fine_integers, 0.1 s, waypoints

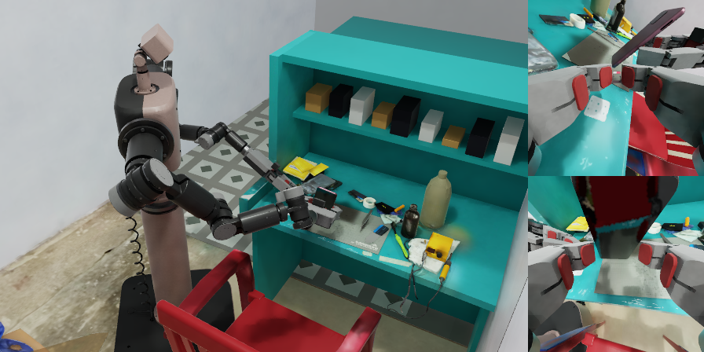R 600 -45 96, 36 80 -48, 85 -49 -18, 64. L 529 39 78, 67 -57 -48, -37 -81 45, 14. Camera 173 -1554 1294, 11 82 -56, 99 -14 0
60042,-4504,9612,-20174,-10230,-10466,6398,52929,3905,7846,22740,-1941,11062,1403

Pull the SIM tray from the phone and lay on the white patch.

60011,-4640,9427,-20163,-10368,-10581,1430,49612,6556,2362,23812,-7578,12912,1414
